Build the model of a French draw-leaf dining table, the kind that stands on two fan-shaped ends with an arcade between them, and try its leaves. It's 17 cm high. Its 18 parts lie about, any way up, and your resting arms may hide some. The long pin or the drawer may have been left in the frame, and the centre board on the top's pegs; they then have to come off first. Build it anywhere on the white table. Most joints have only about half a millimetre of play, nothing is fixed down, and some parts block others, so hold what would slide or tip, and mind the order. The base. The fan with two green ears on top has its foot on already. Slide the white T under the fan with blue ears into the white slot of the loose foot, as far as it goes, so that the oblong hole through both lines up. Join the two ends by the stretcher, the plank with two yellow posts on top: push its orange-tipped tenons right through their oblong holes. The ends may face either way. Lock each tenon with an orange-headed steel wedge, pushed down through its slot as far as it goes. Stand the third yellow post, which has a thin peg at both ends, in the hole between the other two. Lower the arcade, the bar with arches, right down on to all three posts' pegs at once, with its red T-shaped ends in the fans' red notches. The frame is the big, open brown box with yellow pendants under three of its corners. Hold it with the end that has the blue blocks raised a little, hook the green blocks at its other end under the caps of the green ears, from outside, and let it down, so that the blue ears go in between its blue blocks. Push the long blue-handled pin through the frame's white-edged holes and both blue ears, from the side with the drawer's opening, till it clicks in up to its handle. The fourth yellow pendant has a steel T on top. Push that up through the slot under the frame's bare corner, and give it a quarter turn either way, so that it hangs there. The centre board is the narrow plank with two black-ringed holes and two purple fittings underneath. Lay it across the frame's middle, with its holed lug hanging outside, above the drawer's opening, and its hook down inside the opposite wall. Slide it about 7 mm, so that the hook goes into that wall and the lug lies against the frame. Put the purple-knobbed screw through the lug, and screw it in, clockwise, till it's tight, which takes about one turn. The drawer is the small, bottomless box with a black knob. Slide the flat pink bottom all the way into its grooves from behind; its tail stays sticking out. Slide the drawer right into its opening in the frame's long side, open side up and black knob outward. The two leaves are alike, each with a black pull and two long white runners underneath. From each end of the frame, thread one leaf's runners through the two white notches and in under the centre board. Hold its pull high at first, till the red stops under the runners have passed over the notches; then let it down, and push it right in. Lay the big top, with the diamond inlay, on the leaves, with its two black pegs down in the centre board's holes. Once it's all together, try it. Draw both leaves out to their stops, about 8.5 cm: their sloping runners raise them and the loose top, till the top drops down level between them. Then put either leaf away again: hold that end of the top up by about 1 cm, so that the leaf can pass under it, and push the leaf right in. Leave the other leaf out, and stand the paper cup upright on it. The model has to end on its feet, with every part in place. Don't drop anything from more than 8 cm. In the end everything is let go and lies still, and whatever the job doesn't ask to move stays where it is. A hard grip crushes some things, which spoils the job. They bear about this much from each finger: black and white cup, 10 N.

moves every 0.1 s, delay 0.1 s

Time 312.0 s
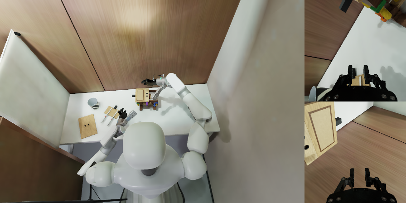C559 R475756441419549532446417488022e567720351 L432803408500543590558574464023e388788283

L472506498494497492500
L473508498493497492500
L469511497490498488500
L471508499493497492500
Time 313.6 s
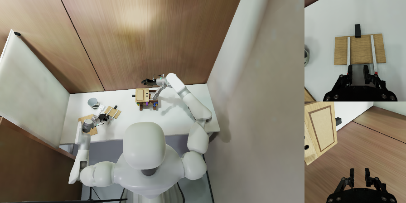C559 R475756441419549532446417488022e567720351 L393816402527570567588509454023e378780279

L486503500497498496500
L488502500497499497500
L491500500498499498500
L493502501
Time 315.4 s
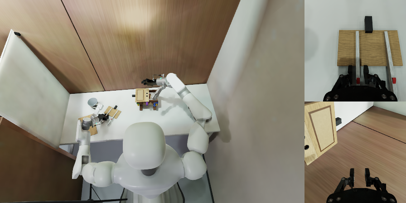C559 R475756441419549532446417488022e567720351 L390827408531571563590499456023e381781287

L500500501501501500477
L500500500500500500487
L500501500500500500494
L500501500500500500494
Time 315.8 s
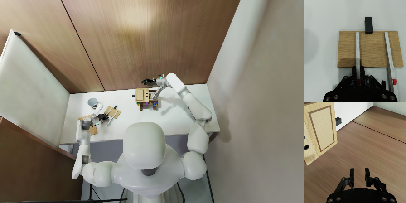C559 R475756441419549532446417488022e567720351 L390827408531571563590500456007e381781288

L500501500500500500494
L500498500
L500495500
L500478500
L499462500
L499469503
L499487503
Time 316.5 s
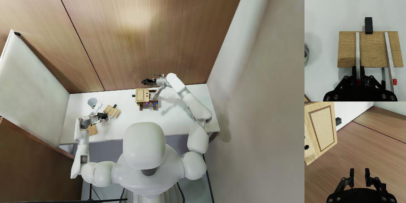C559 R475756441419549532446417488022e567720351 L390819408531571563590499456007e379779288

L500497501
L500498500
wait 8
R502503493493504501500 L513495499507503503494
R504505487486508502500 L525490497513507506494
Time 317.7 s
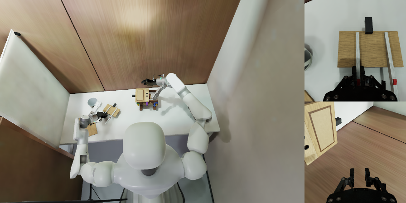C559 R475757441419549532446417490022e567720351 L390817408531570565589502455007e379779287

R504504483483508502500 L532491495515509506494
R503503482483508502500 L530491495516509507494
R503503483484509502500 L530492494516508507494
R504503483484509503500 L531491494516508506494
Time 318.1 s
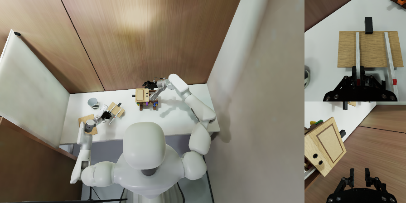C559 R478759435422555530448417518022e572719349 L402812408533557575582523447007e381782279

R504503482483508503500 L531491495516508506494
R504503483483508502500 L530491495515508507494
R503502483484508502500 L532492494515509507494
R503503483484509502500 L532491494516509506494
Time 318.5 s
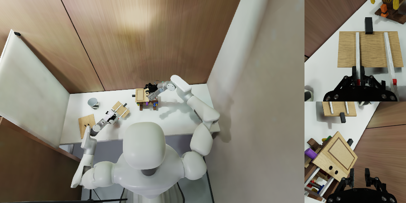C559 R480762428424560525454424546022e576718347 L414807407536542583572544446007e383784272

R504504483483509502500 L531491494516508506494
R504503482483508503500e509506496 L531491495515508506494
R504503483484508503500e510507496 L532491495515509506494
R503505482483509503500 L532490495516509507494
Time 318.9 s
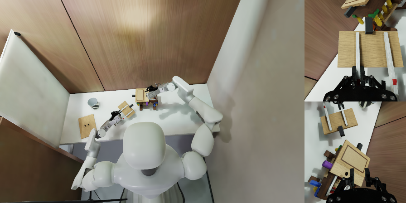C559 R482763421426564520464437569022e580719346 L427802405543527586559564450007e384785269

R503505482483509502500 L531490495516508507494
R504505482483508502500 L532490495516508506494
R504505483483508503500 L532490495516509506494
R504505483483509503500 L530489496516509506494
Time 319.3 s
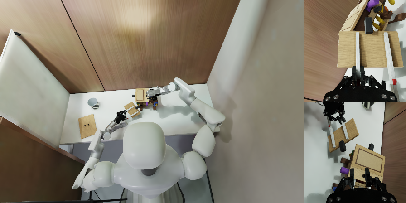C559 R484766414427567513476457587022e583720344 L439798403552512585545581461007e386787270

R504506482483509502500 L530488497516508506494
R503505482484508502500 L530488497516508506494
R503504484485507503500 L528489497514508506494
R503504486487506502500 L523491499512506505494
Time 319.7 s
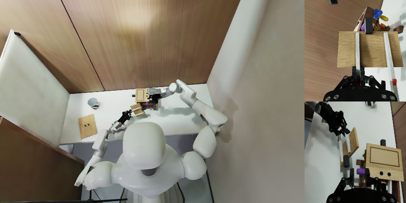C559 R486768408426567506489479597022e586721343 L452793402562499579531592476007e388788273

R502504489489505501500 L519492499510505503494
R500501493494503501500 L511495499505503501494
R501502493494504501500e505507498 L509496500505502501494
R502502491491505502500e505508497 L511495500506503502494
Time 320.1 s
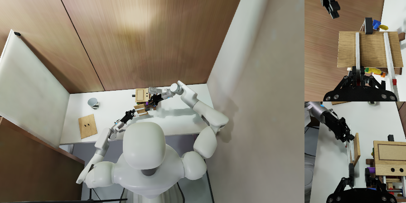C559 R487769404426567503497493600022e588722342 L458791401567494574525596486007e389789276

R501502490491504502500 L511496499505503502494
R501502493494503501500 L507496500504502501494
R500501497497501501500 L507496500504502501494
L508496500504502501494
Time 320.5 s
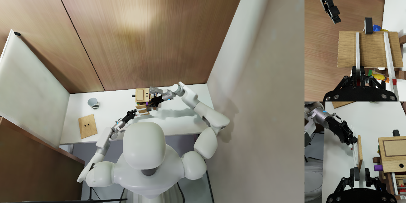C559 R488770401425566500502503600022e589724341 L461789401569491571521597491007e390790278

L508496500504502501494
L507497500504502501494
L505497500
L503498500
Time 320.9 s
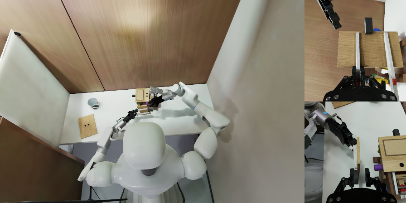C559 R488770401425566499502503600022e589724341 L464788401571489569519598495007e390790279

L501499500
hold
L501499500
L501499500
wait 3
R495504500
R490508500
R490509500501501499500
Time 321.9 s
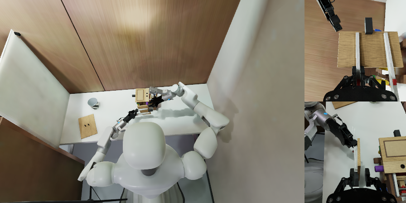C559 R487771401424566499502504600022e589725341 L464788401572489569519598496007e390790280

R492506500
R493505499
R494505500
R495505500
